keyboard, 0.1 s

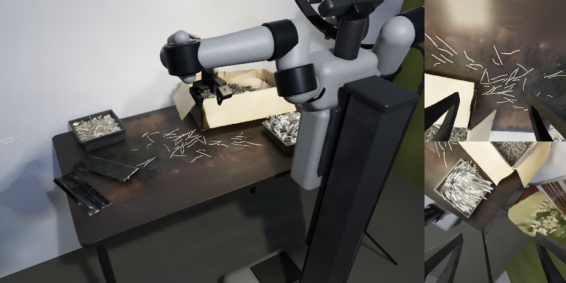R 416 366 1193, -15 95 27, 36 -20 91, 89. L -11 584 1040, -1 100 1, -84 0 -55, 79. Camera 814, 0 58 81, 100 0 0

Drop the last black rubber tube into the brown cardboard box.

L> r1 w1
